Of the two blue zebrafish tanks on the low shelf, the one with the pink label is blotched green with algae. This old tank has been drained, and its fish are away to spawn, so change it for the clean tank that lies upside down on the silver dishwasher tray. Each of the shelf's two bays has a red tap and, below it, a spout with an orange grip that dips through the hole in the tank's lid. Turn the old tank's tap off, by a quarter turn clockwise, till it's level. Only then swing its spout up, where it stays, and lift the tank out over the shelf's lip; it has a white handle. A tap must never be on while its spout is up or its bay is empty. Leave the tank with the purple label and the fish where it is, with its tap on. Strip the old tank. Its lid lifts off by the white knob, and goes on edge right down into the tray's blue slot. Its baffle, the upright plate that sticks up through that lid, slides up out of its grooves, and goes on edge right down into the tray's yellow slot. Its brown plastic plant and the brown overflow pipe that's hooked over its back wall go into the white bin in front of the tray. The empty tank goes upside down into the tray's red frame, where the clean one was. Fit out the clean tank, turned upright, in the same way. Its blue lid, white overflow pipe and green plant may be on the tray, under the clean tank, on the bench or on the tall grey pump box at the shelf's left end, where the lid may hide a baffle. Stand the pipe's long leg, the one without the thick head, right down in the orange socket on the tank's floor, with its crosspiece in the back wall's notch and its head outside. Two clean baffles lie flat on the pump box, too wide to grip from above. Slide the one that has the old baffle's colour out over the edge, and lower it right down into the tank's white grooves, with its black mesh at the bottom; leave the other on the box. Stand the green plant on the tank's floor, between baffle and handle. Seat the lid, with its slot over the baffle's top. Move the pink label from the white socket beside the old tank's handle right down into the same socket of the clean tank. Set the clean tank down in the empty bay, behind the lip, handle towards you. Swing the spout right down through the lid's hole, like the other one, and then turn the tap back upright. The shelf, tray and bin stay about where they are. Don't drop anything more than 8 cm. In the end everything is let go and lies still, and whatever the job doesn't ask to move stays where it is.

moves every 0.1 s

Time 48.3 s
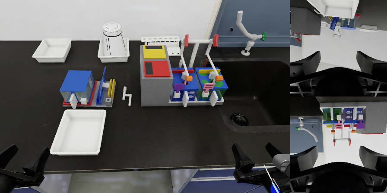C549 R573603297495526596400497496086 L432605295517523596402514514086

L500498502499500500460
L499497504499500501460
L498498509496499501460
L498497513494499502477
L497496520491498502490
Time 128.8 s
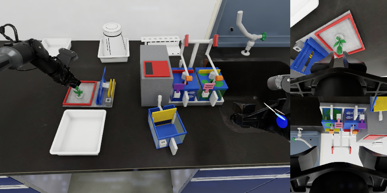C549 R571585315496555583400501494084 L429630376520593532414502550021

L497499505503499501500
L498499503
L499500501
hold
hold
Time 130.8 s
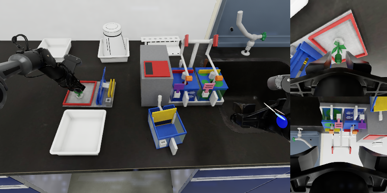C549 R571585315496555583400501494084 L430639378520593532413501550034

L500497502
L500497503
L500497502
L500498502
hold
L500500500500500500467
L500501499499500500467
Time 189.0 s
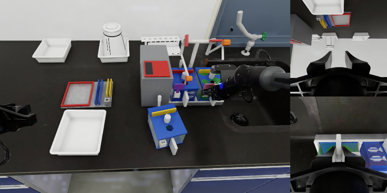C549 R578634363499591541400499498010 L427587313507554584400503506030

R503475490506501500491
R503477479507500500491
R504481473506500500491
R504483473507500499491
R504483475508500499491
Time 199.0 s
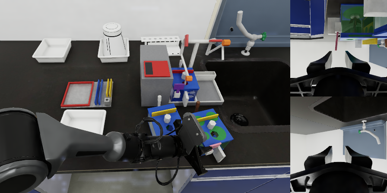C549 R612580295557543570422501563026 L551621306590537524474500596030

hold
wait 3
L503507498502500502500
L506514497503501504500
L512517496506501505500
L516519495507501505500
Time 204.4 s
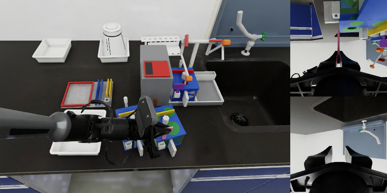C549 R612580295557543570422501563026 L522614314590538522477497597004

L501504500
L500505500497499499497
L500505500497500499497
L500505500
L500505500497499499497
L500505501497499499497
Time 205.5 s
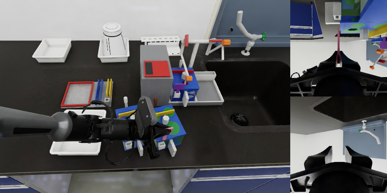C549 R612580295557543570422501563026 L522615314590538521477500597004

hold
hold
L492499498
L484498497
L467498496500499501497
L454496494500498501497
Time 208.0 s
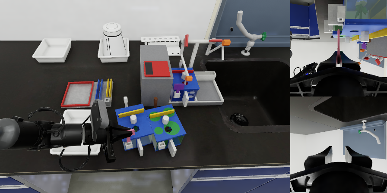C549 R612580295557543570422501563026 L493616312589538526471501596004

hold
hold
hold
L499502501501500499497
L498504503
L498506503
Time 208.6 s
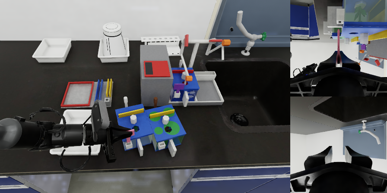C549 R612580295557543570422501563026 L493618313589538527471501596004

L498507502
L498506501
L499505501
L499504500
L499504500
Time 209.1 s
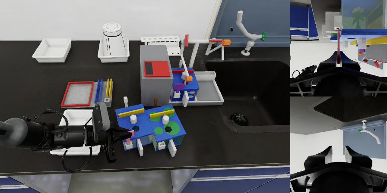C549 R612580295557543570422501563026 L493621314588538527471501596004

L499502499
L500500498
L500499498
L500499498
L500499497
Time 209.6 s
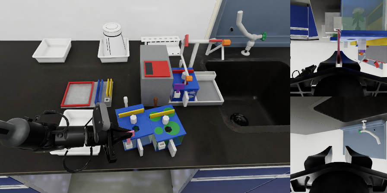C549 R612580295557543570422501563026 L493621314589538527470501596004

L499499497
L499499497
L500499498
hold
hold
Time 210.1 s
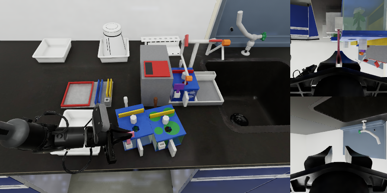C549 R612580295557543570422501563026 L493621314589537527471501596004

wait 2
L499502500499500500497
L499505500
L499507499
L499508499
L499508500
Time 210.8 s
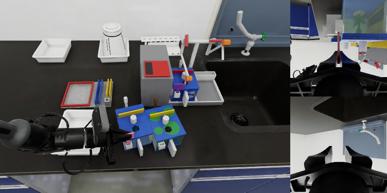C549 R612580295557543570422501563026 L492623313589537526471502596004

L499510500
L499511500
L499512499
L499511500
L499510500
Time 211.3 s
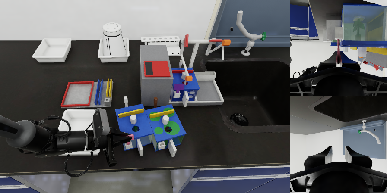C549 R612580295557543570422501563026 L492626314589537526471502596004

L500504500
L501502499501500501497
L501503499
L501503499
L501503499
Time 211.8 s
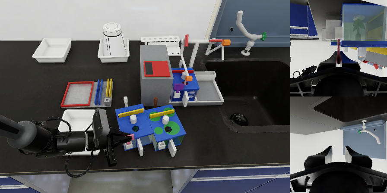C549 R612580295557543570422501563026 L492626314590535527470502595004

L501503499
L501503499
L500503499
L500503499
L500503499
L500503499
L500503499
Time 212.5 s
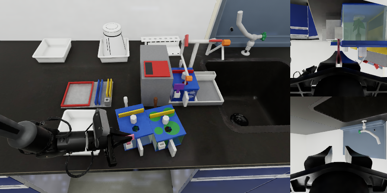C549 R612580295557543570422501563026 L493626314590535527471501596004

L500502499
L500502499
L500502500
L500502500
L500502500
L500502500
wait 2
R493502501498498502500 L500501500499500500517
R486504501497495503500 L500501500500500500517
R471513504492488507500 L500499500500500500512
R461520506487483509500 L502492501501501497500
R451525506484479510500 L495489498501500496500
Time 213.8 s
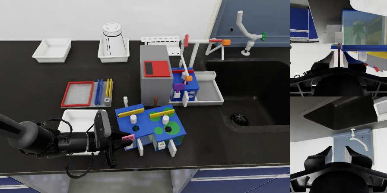C549 R602584298542553573414499550026 L492629313588539527471501596020

R447527506483477510500 L488487495501500496500
R446529504482478509500 L477483491500499497500
R446529504481479508500 L470480489500499497500
R445529503481481506500 L465478493500491500500
R445528502482481504500 L462479497500483503500
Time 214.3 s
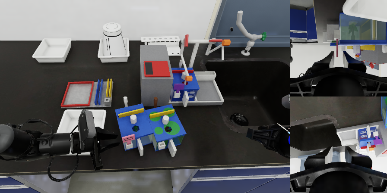C549 R580595301510572569402494521026 L483625311587540530468500595020

R439527502483482502500 L461477501500474505500
R434527504485482501500 L459475504500468505500
R430528503486483498500 L456472508501464503500
R428529503488484495500 L454471509501463502500
R427528503492486494500 L454469510501464500500
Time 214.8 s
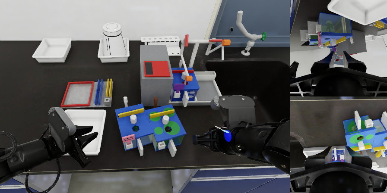C549 R549607304490586550401491495026 L466614312563546562434491574020

R427527503495487493500 L454466511501466499500
R428528504497489492500 L453466508499468497500
R429526505500490493500 L453466506497471497500
R436525507502491493500 L449461506495471497500
R444523509503492494500 L445459504493471496500
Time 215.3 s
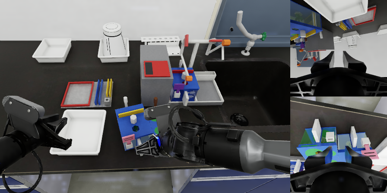C549 R512624306487591540403497476026 L444600315526548584406492533020

R463514508504495495500 L447461500492474495500
R478507507504497496500 L450465497491477495500
R496499505504499496500 L464473497493484495500
R507495504503499495500 L475479498496489496500
R511490503503500495500 L487487500500495498500
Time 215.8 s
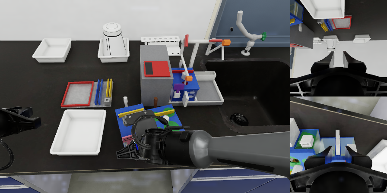C549 R502632308487591539404498472026 L428589312507557582400502507020

R512487503504500496500 L495492501502498499500
R512486503504501496500 L497494504
R512486503504501496500 L497495505
R513486503504500496500 L497496505
R513485503504500496500 L497497506
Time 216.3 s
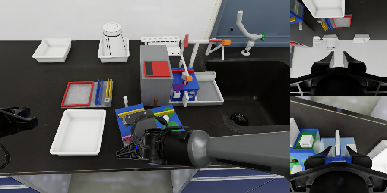C549 R502631308487591540404498472026 L428588312508556583400503507020

R512487502503501496500 L497497506
R511490501502501497500 L497497506
R508495500501501497500 L497497505
R504498500 L497496505
R502501500 L498496504
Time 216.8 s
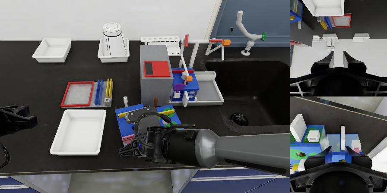C549 R505628309490590542404502473026 L427587312507555584400503506020

L499498503
L499498502
hold
hold
hold
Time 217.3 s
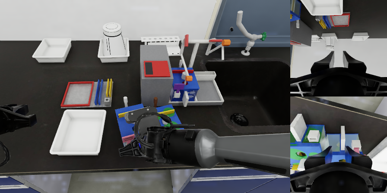C549 R505628309490590542404502473026 L427587313506554584400502506020

hold
hold
hold
hold
R497506501499500501500
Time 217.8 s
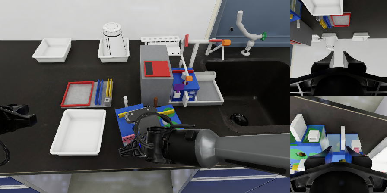C549 R505628309490590542404502473026 L427587313506554584400502506020

R494513502499500502500
R489519502498500503500
R484523503498499504500
R486523505498500504500
R489521508499501504500
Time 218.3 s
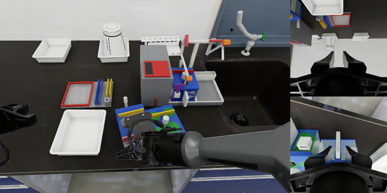C549 R501636309488591540405500470026 L427587313506554584400502506020

R492516510499501503500
R493513510500502503500
R497507506500501502500
R501503503500501501500
R502500501
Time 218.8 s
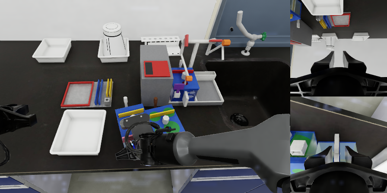C549 R500640311487591540405500470026 L427587313506554584400502506020

R502500501
R502500501
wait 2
R501500501499502501474
R500499501500501501474
R499499500500501501489
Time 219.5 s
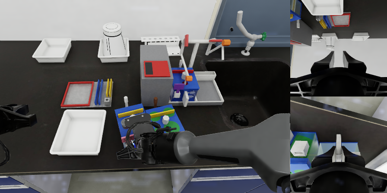C549 R501640311488591540404500471010 L427587313506554584400502506020

R499499499500501501491
R499499500500500501491
R499499500500500501491
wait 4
R490486501502499502491
R481473502503497505491
R479461502504497505491
R479449502504497504491
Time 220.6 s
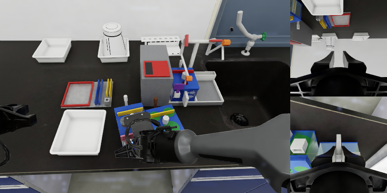C549 R499637311487591540404498472010 L427587313506554584400502506020

R480444502506496505491
R482444501506495506491
R491441501508492509491
R498436500510489512491
R514435501511489509491
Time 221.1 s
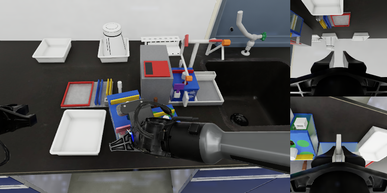C549 R498618310478587544406493467010 L427587313506554584400502506020

R527439504512491505491
R540450509510495499491
R549461513508498495491
R554474515505502497491
R556482516503506499491
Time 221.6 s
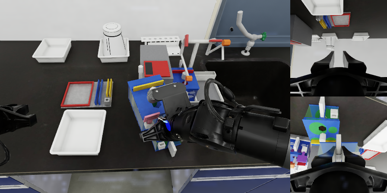C549 R520605311482586548406498467010 L427587313506554584400502506020

R553485518503508505491
R550485520505509508491
R550490520505508508491
R550494521506507507491
R551503521505505503491
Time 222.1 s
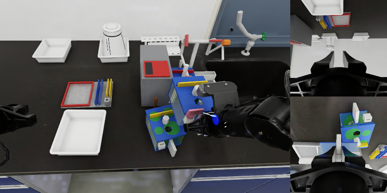C549 R547607313488587547401494486010 L427587313506554584400502506020

R551509521505504499491
R550517521503502496491
R550522522501502495491
R548524531503504497491
R548527540505507498491
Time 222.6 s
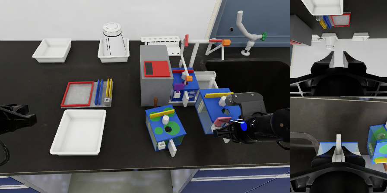C549 R569618313496591541400499492010 L427587313506554584400502506020

R538521547509508500491
R529514552511507500491
R514507546510504500491
R503503539508501500491
R499500524505499500491
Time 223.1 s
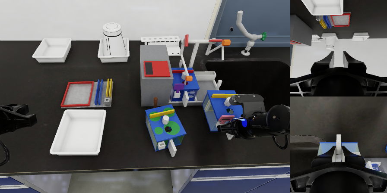C549 R579629321499592540400500499010 L427587313506554584400502506020

R499499513502499500491
R499495512503499500491
R499495514504500501491
R499494516505500501491
R500493517506500500491
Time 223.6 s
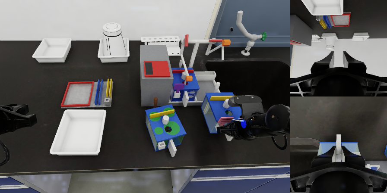C549 R579630320499593538400499498010 L427587313506554584400502506020

R500493517506501500491
R500493517506501500491
R500493517506501500491
R500493514505500500491
R499495509504500500491
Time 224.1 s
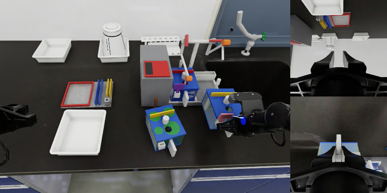C549 R579629324499591542400500499010 L427587313506554584400502506020

R499498504
hold
hold
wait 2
R500502496498500501491
R500503492496499501491
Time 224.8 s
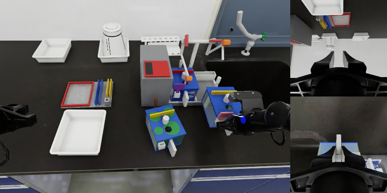C549 R579628325499590543400499498010 L427587313506554584400502506020

R499503496496499501491
R498503499497499501491
R498501506
R498499512500499500491
R498498515
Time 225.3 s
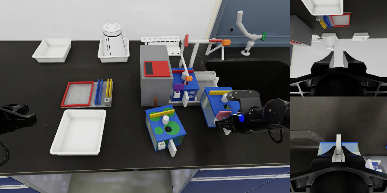C549 R579629326498591541400499497010 L427587313506554584400502506020

R498498515
R499498514
R499498514
R500498513
R500498513
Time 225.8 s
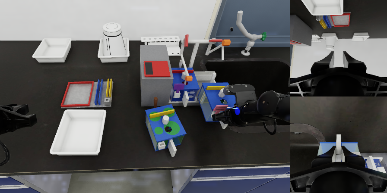C549 R578629333497591541400499496010 L427587313506554584400502506020

R499496518
R499495524500500500491
R499494528
R499493530502500500491
R499492530
